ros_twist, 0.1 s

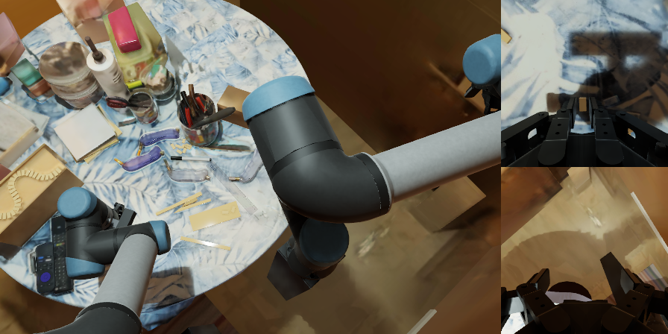R -15 -667 338, 0 0 -100, -79 61 0, 85. L 405 159 22, 0 0 -100, -52 85 0, 17. Camera -21 18 1106, 29 -24 -93, -64 -77 0

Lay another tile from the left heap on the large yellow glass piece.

right_twist: {linear: {x: 0.000, y: 0.000, z: 0.000}, angular: {x: 0.00, y: 0.00, z: 0.00}}
right_gripper: {position: 0.085}
left_twist: {linear: {x: 0.000, y: 0.000, z: 0.000}, angular: {x: 0.00, y: 0.00, z: 0.00}}
left_gripper: {position: 0.000}
